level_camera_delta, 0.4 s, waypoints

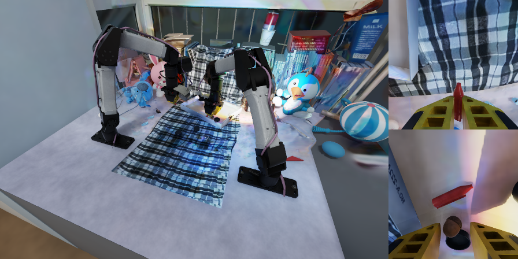R 94 504 743, -7 99 -8, 70 11 70, 30. L -110 443 768, -1 100 0, -49 0 -87, 7. Camera 532, 0 63 77, 100 1 0

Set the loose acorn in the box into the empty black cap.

R499504496499500499499 L500500500500500500493
